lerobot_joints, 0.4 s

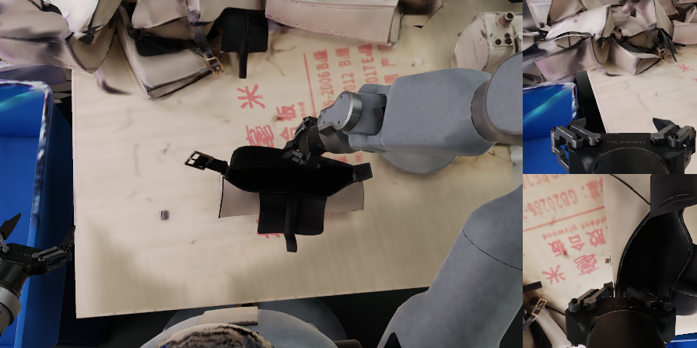R joints -118 -69 43 116 -89 -1 12, 387 -110 137, 8 41 -91, -98 20 0, 8. L joints 129 -71 -73 -136 -27 30 32, 295 331 162, 76 -24 -60, -30 -95 1, 102. Camera 83 -38 1264, 23 -2 -97, -9 -100 0
{"right_j1.pos": -118.1, "right_j2.pos": -68.9, "right_j3.pos": 42.9, "right_j4.pos": 116.0, "right_j5.pos": -88.5, "right_j6.pos": -1.1, "right_j7.pos": 12.2, "right_grip.pos": 8, "left_j1.pos": 129.4, "left_j2.pos": -70.6, "left_j3.pos": -72.9, "left_j4.pos": -135.8, "left_j5.pos": -26.8, "left_j6.pos": 30.3, "left_j7.pos": 31.8, "left_grip.pos": 100}

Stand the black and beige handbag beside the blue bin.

{"right_j1.pos": -121.2, "right_j2.pos": -73.5, "right_j3.pos": 49.8, "right_j4.pos": 113.3, "right_j5.pos": -81.2, "right_j6.pos": 2.3, "right_j7.pos": 9.4, "right_grip.pos": 0, "left_j1.pos": 129.4, "left_j2.pos": -70.6, "left_j3.pos": -72.9, "left_j4.pos": -135.8, "left_j5.pos": -26.8, "left_j6.pos": 30.3, "left_j7.pos": 31.8, "left_grip.pos": 100}
